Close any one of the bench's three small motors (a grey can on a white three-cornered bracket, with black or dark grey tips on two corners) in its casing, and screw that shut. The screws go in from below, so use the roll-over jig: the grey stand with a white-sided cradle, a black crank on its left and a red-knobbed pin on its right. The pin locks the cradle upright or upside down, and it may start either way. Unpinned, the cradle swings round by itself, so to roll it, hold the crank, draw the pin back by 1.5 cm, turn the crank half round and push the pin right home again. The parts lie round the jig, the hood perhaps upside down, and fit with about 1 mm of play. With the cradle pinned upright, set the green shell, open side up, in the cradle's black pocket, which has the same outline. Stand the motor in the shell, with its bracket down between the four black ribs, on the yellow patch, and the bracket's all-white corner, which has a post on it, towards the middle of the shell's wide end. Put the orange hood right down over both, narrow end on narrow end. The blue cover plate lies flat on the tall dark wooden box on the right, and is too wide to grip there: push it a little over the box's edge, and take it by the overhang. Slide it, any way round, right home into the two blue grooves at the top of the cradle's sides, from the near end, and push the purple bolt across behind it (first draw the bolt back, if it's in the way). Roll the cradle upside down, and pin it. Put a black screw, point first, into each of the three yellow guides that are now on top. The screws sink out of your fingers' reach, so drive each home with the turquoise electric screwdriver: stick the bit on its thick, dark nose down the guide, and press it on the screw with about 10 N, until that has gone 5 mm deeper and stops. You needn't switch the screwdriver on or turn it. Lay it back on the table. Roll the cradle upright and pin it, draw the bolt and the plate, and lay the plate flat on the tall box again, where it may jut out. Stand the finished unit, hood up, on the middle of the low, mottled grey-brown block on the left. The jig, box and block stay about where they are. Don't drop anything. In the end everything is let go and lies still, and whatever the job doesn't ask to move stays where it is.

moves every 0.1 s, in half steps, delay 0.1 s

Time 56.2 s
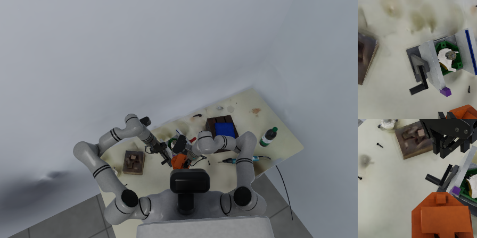C557 R512761351480598509543500590022e573706352 L480755360530595505592470527005e411693333

R517456548502526501490 L490488481506528506500
R520456556501532503490e523450500 L487486478508532507500
R514472537501522503490e522458497 L490490486505520504500
R513498528502522501490 L490492486505520504500
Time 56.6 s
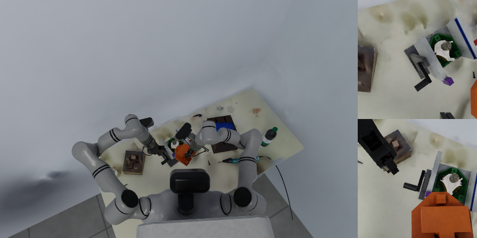C557 R515753361481597514559500581022e576700352 L477752357527596503596473508004e411690332

R515518524502530501490 L488488481508532507500
R518538526502536501490 L487486478510536508500
R515552516501532503490 L487486478510534508500e505502504
R508536507501518503490 L492492487504520506500e504506506
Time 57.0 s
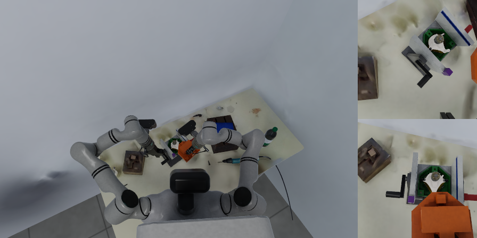C557 R519760365485597518576500565022e579700352 L475749352523597504596478482004e411689332

R501512503 L494496487504522506500
L491492484508530507500
L488488481508536507500
L489488483508536507500
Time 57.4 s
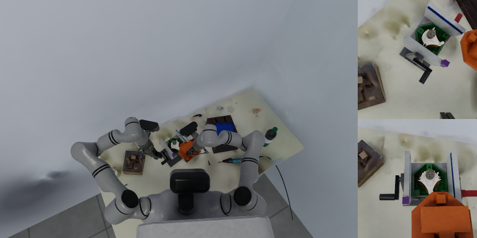C557 R519762365485597519578500563022e580703351 L473748349519598504591484461004e412688332

L490488481508536507500
L490488481510536508500
L493494491506520506500
L494494492505516504500
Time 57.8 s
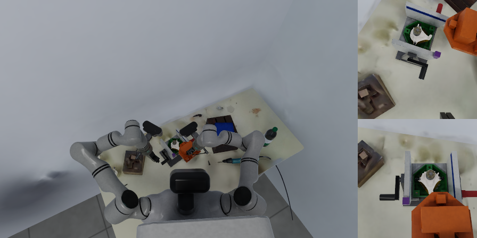C557 R519762365484597519578500563022e580703351 L471746346515599506581491442004e412687332

L495494490505522504500
L493494489504522506500
L494494492504520506500
L494494492505522504500
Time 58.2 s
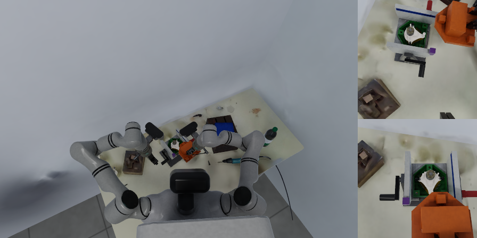C557 R519762365484597519578500563022e580703351 L470745344512599507571496429004e413685332

L495494490505522504500e494482492
L494494492505516504500e493480489
L497496497504506501500
hold
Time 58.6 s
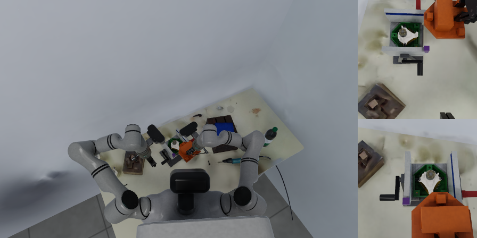C557 R519762365484597519578500563022e579703351 L469743342511599509562500422004e412683331

hold
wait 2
R479504522
R461508543
R451510553498502499490
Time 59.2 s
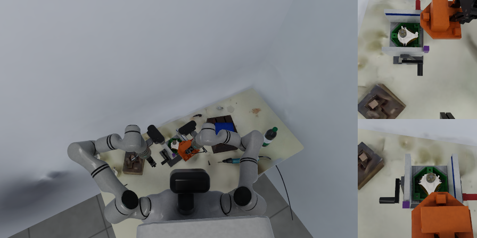C557 R514763371484597519578500563022e576702352 L469744342511599509562500422004e412683331

R466506535
R466506535
R461508543
R460508545
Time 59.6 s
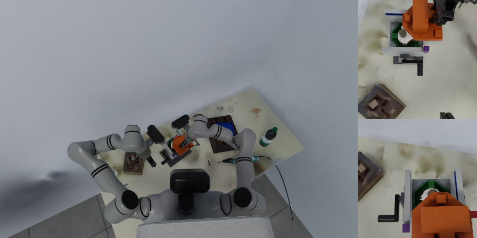C557 R508764379485597518578501563022e569702353 L469744342511599509562500422004e412683331

R475504523
R481508517
R482512521
R482512521
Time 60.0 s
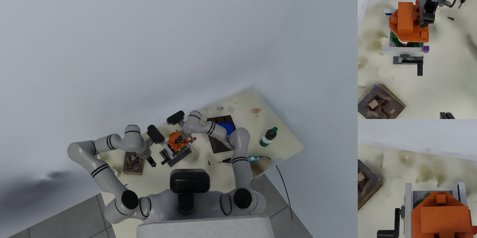C557 R502766384484597518578501562022e563701353 L469744342511599509562500422004e412683331

R490514511
R497516503
R502518501
R501518503
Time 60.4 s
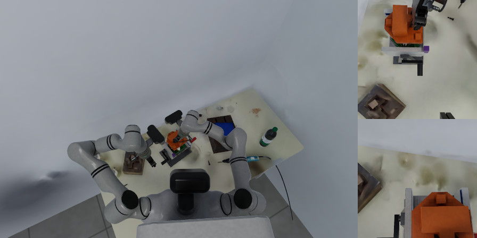C557 R501768385484597518578501562022e561702353 L469744342511599509562500422004e412683331

R499516502
R500516500
R502514501
R502508501
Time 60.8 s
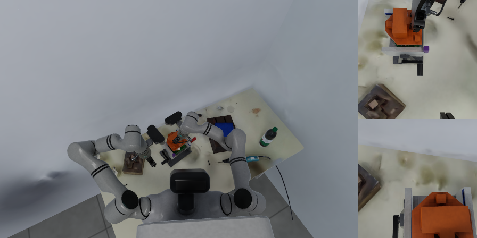C557 R501771385485597518578501563022e561704352 L469744342511599509562500422004e412683331

hold
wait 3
R502508501
R502512501
R502512501
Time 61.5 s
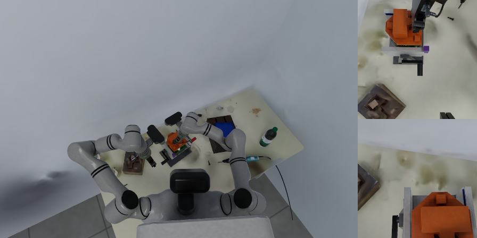C557 R501773386485597518578501562022e561705352 L469744342511599509562500422004e412683331

R500512500
R500514500
R500514500
R500512500
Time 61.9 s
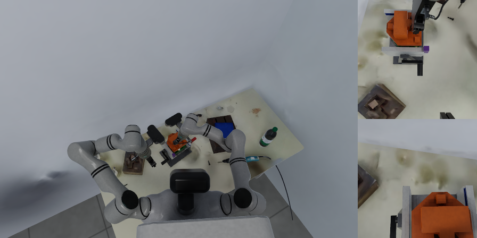C557 R501775386485597518578500563022e561706352 L469744342511599509562500422004e412683331

R500514500501502498490
R500512500
R499512497
R500514500
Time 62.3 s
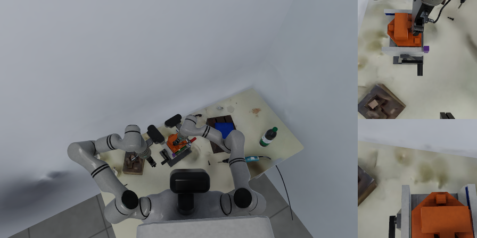C557 R501778386486597519579500562022e561707352 L469744342511599509562500422004e412683331

R502514501
R500512500
R500514500
R500512500
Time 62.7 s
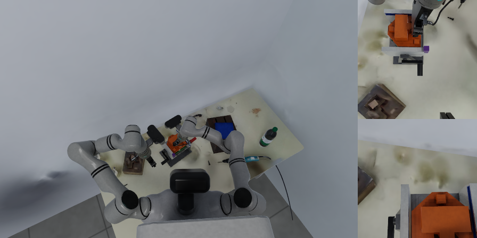C557 R501781386486597519579500562022e561709352 L469744342511599509562500422004e412683331

R502512501
R502514501
R503514499
R500512500
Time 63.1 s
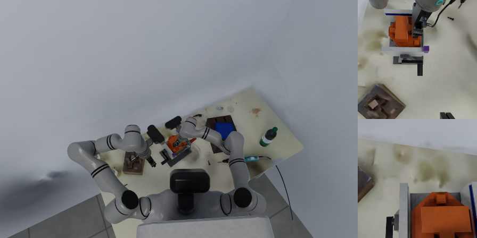C557 R501783386486597519579500562022e561711351 L469744342511599509562500422004e412683331

R500514500
R500514500
R500510500
R500508500
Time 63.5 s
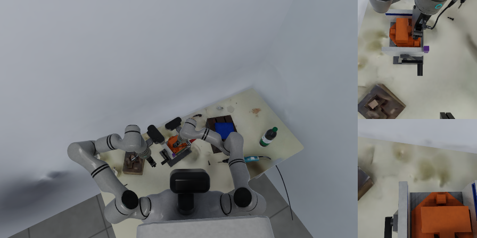C557 R501785386486597519579500562022e561712351 L469744342511599509562500422004e412683331

R500508500
R500510500
R500510500
R503510499
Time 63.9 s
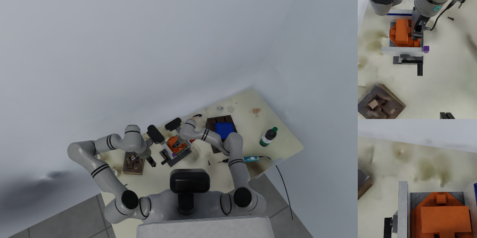C557 R501787386486597519579500562022e561712351 L469744342511599509562500422004e412683331

R502508501
R502508501
R502510501
R502510501
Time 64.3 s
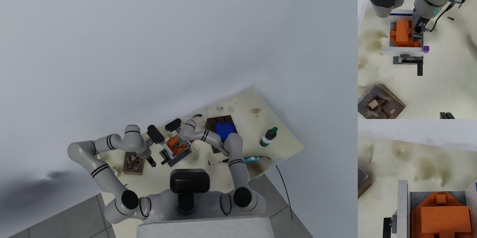C557 R501788386485597519578500562022e561713351 L469744342511599509562500422004e412683331

R502506501
R500500500
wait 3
R500500500500500500519
R500500500500500500519
R500500500500500500516
